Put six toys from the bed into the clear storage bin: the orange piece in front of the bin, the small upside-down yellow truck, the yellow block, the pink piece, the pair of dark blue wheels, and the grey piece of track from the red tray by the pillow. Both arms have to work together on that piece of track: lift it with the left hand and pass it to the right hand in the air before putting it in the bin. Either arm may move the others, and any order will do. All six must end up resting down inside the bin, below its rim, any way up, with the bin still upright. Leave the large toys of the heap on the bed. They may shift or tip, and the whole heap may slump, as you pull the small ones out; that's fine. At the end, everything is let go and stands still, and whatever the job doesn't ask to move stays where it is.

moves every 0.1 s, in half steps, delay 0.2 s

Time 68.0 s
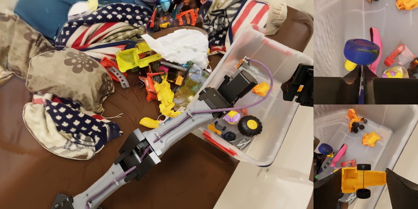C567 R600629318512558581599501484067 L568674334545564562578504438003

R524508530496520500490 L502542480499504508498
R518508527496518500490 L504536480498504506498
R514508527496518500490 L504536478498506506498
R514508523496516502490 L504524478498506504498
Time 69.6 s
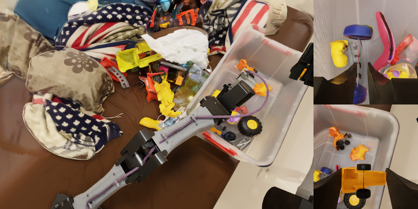C567 R611630330529559575593502463067 L568684331544566561577508436017

R496506500 L502482506
R496506502 L500484506
R498506502 L500484504
R500504500 L500484502
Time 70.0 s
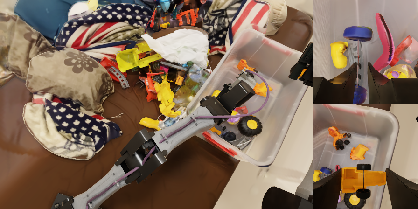C567 R610630330529559575593502462067 L569684331544566561577508436017

L502486502
L500494500
hold
L500506500
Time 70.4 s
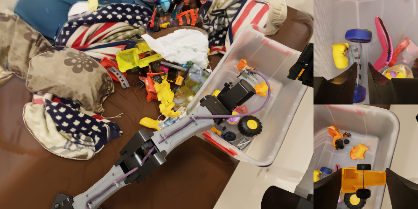C567 R610631331530560574592502462067 L569682332545564562577507436017

L498506500
L498506500
L500506500
L500506498
L500506500
L500506500
L500506500
L500504500
L500504500
L500504500
L500504500
L500504500
hold
L500478500
L500450500
L502422498506498498500
L500418494510494495500
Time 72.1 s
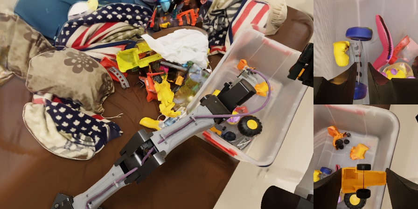C567 R610631331530560574592502462067 L568680331544566561577508436017

L485426489510490499500
L487430491512490499500
L485402491516488495500
L477392488518482495500
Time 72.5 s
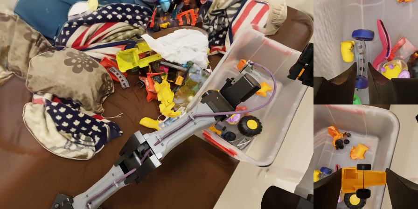C567 R610631331530560574592502462067 L567672331543565563578509438017

L467388489520478496500
L473416490516482499500
L463426493514480501500
L454434498512478503500
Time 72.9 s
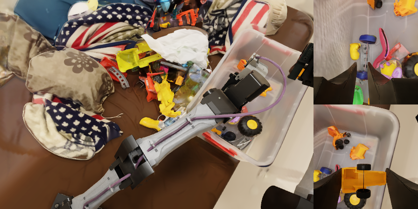C567 R610631331530560574592502462067 L565657329541559570582511444017

L450430500512476501500
R492516505500504500490 L444418500512474497500
R485532507500510500490 L436414503512472497500
R474550506496516502490 L427422510510470495500
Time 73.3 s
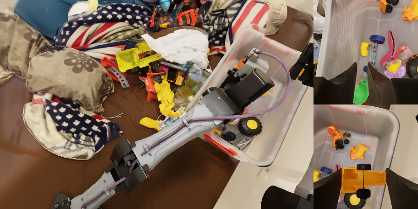C567 R610631331530560574592502461067 L559649329533557576586514451017

R468542498498520502490 L421430516510468495500
R474520496504524500490 L411446521506468496500
R477510492506526498490 L400468530504466498500
R483512489506528498490 L393490536500466498500
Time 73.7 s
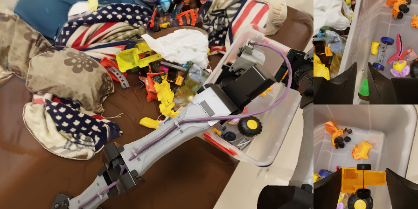C567 R607644335532563570590502457067 L551639328526554580591514462017

R483520487504526498490 L397502538500468498500
R485526487504526498490 L402506536500470496500
R487526487504526498490 L404508532500470496500
R491522485506524498490 L406510529500470496507
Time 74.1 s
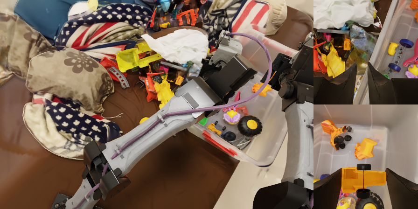C567 R603653336540563567585502448067 L537638332514555582596513475017

R493520487506524496490 L408512529500472496507
R493522485504522496490 L408516529500472496508
R493522485506522496490 L408520529500472496500
R495526484504520496490 L408524527500472496506
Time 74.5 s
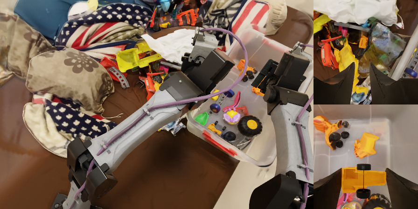C567 R601661336546563563580501440067 L524641336505557582599511487024

R497532482502518498490 L408524525500472496500
R499530486502518496490 L408526525500472496507
R499538486502516496490 L410526525502472498505
R497544486500514498490 L410528523502474498506
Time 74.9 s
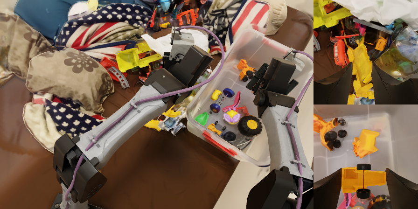C567 R600667336551561560575502434067 L511647341496559580600508499031

R497552482496512498490 L409528521500474498500
R499554484496512498490 L409528519500474498507
R497560484494512498490 L411528521502474498505
R497564484494510498490 L413532519502474498506
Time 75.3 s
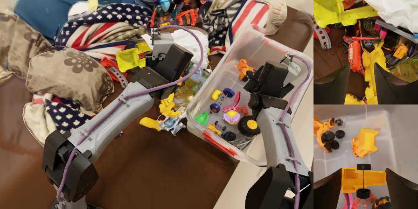C567 R599670336555559559572502430067 L498652344487561578599507511039

R497560484494508498490 L415532517500474498500
R499556484494508500490 L417532515500474498500
R499552484494506500490 L421530514502476498500
R499550484496506498490 L427532512500478500500
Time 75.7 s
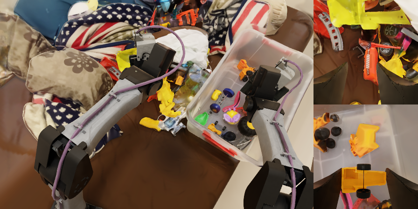C567 R599676336557559557570502428067 L486658348479562575597505523045

R497550484494504498490 L429532510500480500500
R497548482494504498490 L435532511502480500500
R497546484494504500490 L438538509500482502500
R497544484494504500490 L444540508498484502500
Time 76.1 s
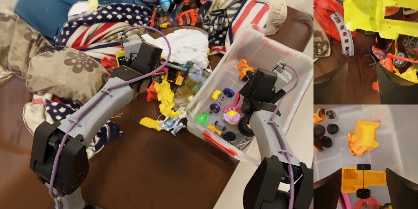C567 R599680336558559557569502428067 L477663351473563573594503533045

R497542484494504498490 L448544506498486502500
R497542484494504498490 L452552506496486504500
R497540484494504498490 L456558501494488504500
R499536484494502498490 L466552501494492504500
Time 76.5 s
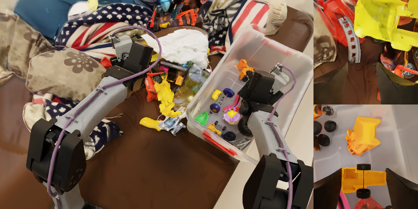C567 R599683336558559556569502427067 L470665353469562572592501539045

R499530484494502500490 L470558498492492507500
R499528482494502500490 L472562498490494507500
R497526484494502500490 L474560496490494507500
R497526484494502500490 L474558496490494507500
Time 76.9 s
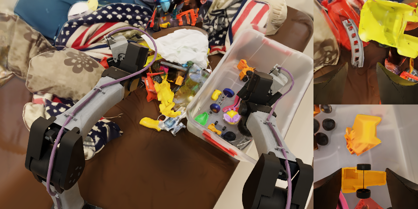C567 R599685336558559556569502427067 L468667354468561572591499541045

R499526484494502500490 L476556496492494507500
R499520486 L478554496492496507500
R499512492498502498515 L477558494492496507500
R502504496500502498515 L476560496492496507500
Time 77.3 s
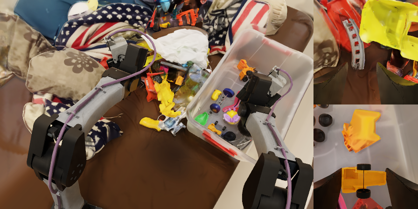C567 R599687334558560555569501427067 L467670355467562572591500542045

R500500498500502498513 L477558494490496507500
L477552492490496507500
L479546492490496507500
L481542491490496507500
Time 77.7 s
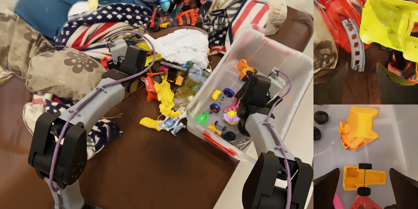C567 R599688334559560554568500426081 L466672356467561572590499543045

L481542491492496507500
L481540491492496507500
L481534491492496505500
L486520495496498504500
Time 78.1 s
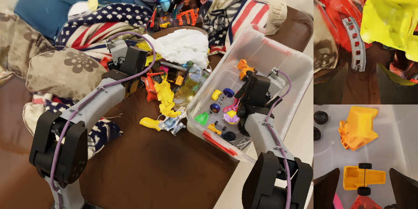C567 R599688334559560554567500426081 L466675355466562571590501543045

L492506499
hold
hold
hold
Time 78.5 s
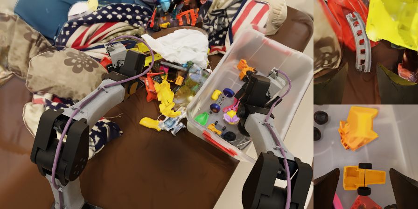C567 R599688334559560554567500426081 L464678354464564568590503544045

hold
hold
hold
R500488504 L496514502500498500500
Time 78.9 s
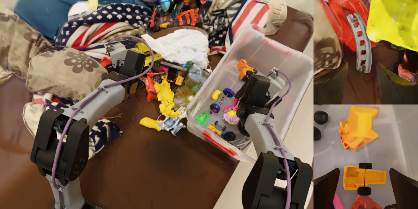C567 R599688334559560554567500426081 L464678354464563569590503544045

R502476506 L492530505
R500454502 L490544505
R498430500 L488550503
R496404504504498498500 L488546503
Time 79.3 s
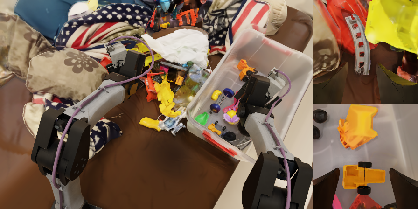C567 R599688333559561553567499426081 L464680355464562570590502544045

R497376510508496493500 L492538505
R502350524513492491500 L494532504
R510358527517494489500 L496522500
R514354527517492489500 L496522500
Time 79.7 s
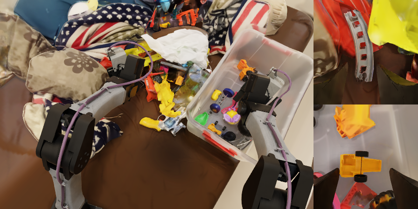C567 R597686330557567548568494427081 L462686356463562569589503545045

R516358519513486491500 L496522502
R519350517511482491500 L496526504
R525338516515478493492 L500522502
R523360516518482495492 L502514500
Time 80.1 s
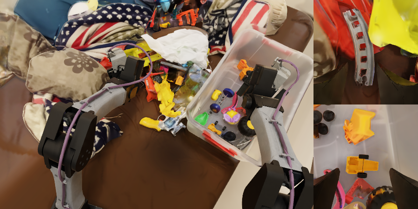C567 R596675331556566550571492430081 L462689357463562569589503545045

R533362509518482495495 L506508504
R538366503516478497494 L508504503
R544356501516474499494 L506504504
R548344500520472498494 L506504504
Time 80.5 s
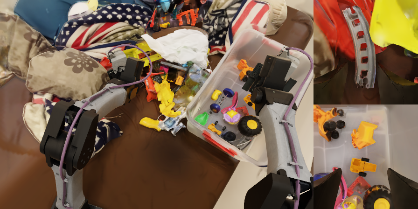C567 R597664333551565556578493437073 L461691357462562568589504545045

R544344501522470498500 L508504503
R532370502520476498500 L506504504
R526384500518476499500 L506504504
R522398498516478499500 L506504504
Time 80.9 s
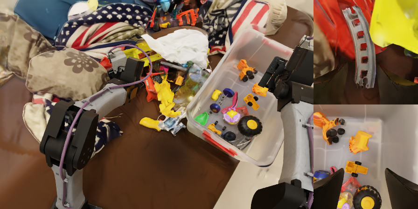C567 R603651332543566562584496446066 L461691357462562568589504545045

R526408498516480497500 L506504504
R526430496512486497500 L506504504
R524444496510488499500 L506504502498500498476
R524452498508488499500 L506504500498500498476
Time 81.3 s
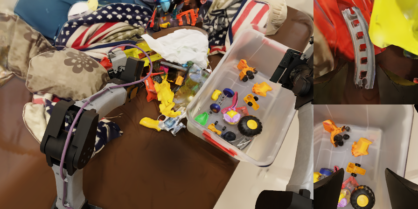C567 R605641332537563568588499453066 L461691357462562569589504545045

R526458498508490499500 L504502498498500498486
R526462498508490499500 L502502496500500500493
R524464496508492497500 L502502496500500500493
R524462496508492497500 L502502496498502500471
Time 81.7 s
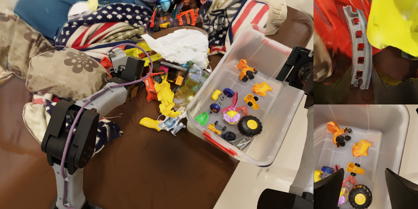C567 R606637331533563571590500457066 L462691358463563568589503545030

R524460496508492497500 L500502496498500500471
R524462496508494497500 L500502498500500500472
R522468496508496497500 L500502498
R520474496506496498500 L500502496
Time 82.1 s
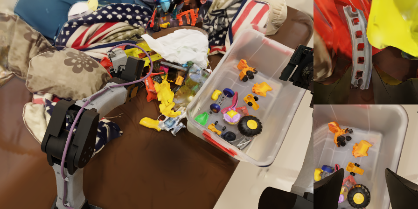C567 R607635331530562572592501460066 L462691358463563568589503546029

R518474497506498498500 L500502496
R520474496506498498500 L500502496
R520474496506498498500 L498502498
R516478497 L498502498
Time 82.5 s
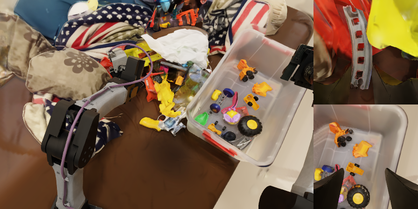C567 R607634331530562573592501461066 L462691358463563568589503546029

R508488497 L500502498
L500502496
L498502498
L498502498
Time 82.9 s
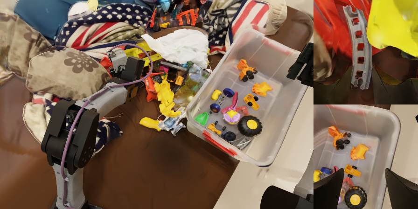C567 R610631331530560574592501462066 L462691358463563568589503546029

L500502496
L500502496
R480498502500500506500 L501490486
R460496501501496514500 L504478476
R440492505504494520500 L507466465
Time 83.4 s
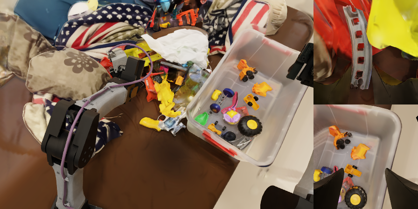C567 R609631331529560574593501462066 L462691358463563568589503546029

R428484506508494523500 L515452463
R420480508508494523500 L517424465
R416478505508492523500 L518398471506500500490
R422468500508494521500 L515376483512498497490
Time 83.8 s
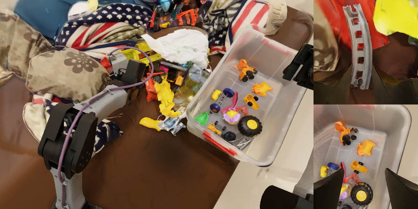C567 R605633331523563574593508464066 L462691352462565565589506545029

R423466494508494521500 L523360492519500492490
R423460494510494519500 L532350500525504488490
R425458494510494519500 L531348506527502488490
R419456494510494521500 L545352509529510482490
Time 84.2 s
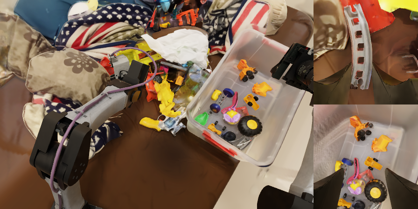C567 R597634332514565575592518467066 L464684343463570561590511542029

R411460495510494523500 L561362507526518478490
R403462494510492525494 L574372502524526474490
R401460496510492527494 L582378500522532470490
R403456495510492527494 L586382499522536468490
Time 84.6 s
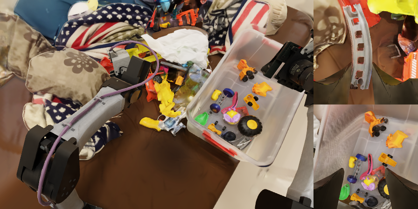C567 R588633332506565576591527469065 L469672341470568567592503538029

R405458493510492527500 L590382497522540468490
R405460493510492527495 L592386495522542468490
R405460491510492527500 L594388491522542468490
R409458491510492527500 L593392489521544466490
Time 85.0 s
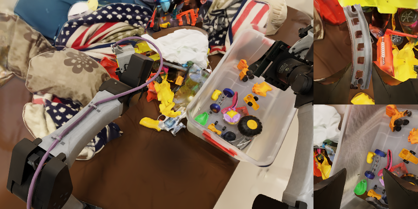C567 R576632333495563577588539473058 L481663340491569572597489523029

R411460491508492525500 L591392485521544466490
R415460491508492525500 L589396483519544466490
R417462490508492523500 L587398479518544469490
R421464488508494523500 L584402477518542471490
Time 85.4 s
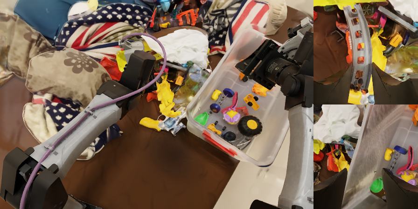C567 R566630334485560578584550477055 L493656338516565575596473503029

R423462486508494523500 L585396479520542468490
R427464484506494522500 L581390482522540468490
R429464486506494520500 L577388482522538470490
R433464485508494519500 L571388482522536470490
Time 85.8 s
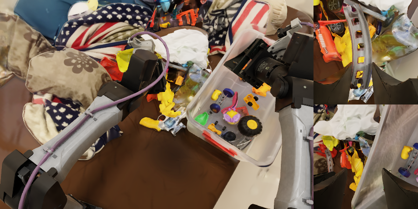C567 R557629334477557579579559481055 L504652336536561571591461486029

R435464485507494517500 L571386484524534470490
R438466483505494518500 L567386487524532472490
R441466485505494516500 L563390487522530474490
R445466484505494516500 L559394489520528476490
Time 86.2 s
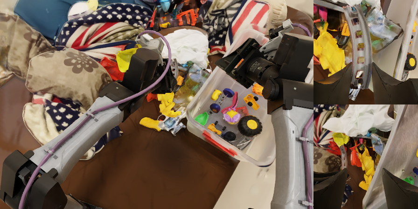C567 R550628335471554579574565483055 L513648333553554565583452472029

R446468482505496514500 L556402492520526478490
R456468481505496512500 L542416497519520482490
R458466481505496510500 L538428497517518485490
R463466483507496510500 L536430499517516485490
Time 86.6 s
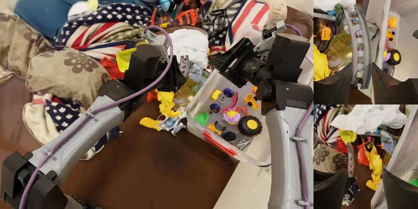C567 R545628335466552579570569485055 L520641332565547560575446462029

R465468483507496508500 L534430501517514487490
R463470483505496508500 L532428500517512487490
R463470483505496508500 L534426499517512487490
R465470483505496508500 L530428500517512487490
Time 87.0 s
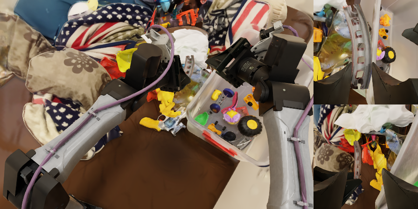C567 R543627335464550579568572485055 L523641331569545557571443458029

R465470483505496508500 L530428502517512485490
R465470483507496508500 L530428500517512485490
R465470483506496506500 L528430500515510487490
R468470480504498506500 L524432500515508489490
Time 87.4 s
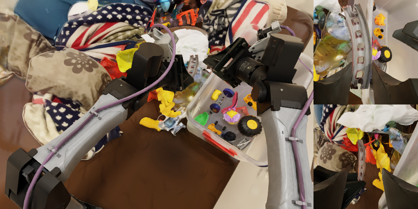C567 R541627335462549578566573486055 L525639330573542554568442455029

R472470480504498504500 L520434502515506489490
R477470482504498504500 L518436503515506489490
R477470482506498502500 L518436505515506489490
R477470482506498502500 L516438505513504491490
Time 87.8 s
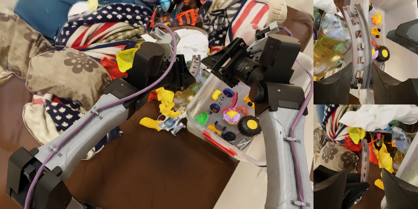C567 R539627335461549578565574486055 L527638330574541553566441453029

R481472485 L512448503511504493490
R491482493 L508468499508502495490
L502484498
R500510502 L500490500
